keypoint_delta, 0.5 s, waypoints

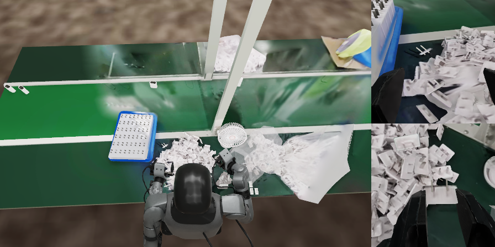R 184 1039 337, -46 66 59, 79 1 61, 28. L -99 1028 313, 15 34 93, 99 -3 -15, 80. Camera 1132, 1 89 46, 100 -1 0

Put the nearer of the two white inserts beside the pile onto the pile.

R484498502503496505485497492
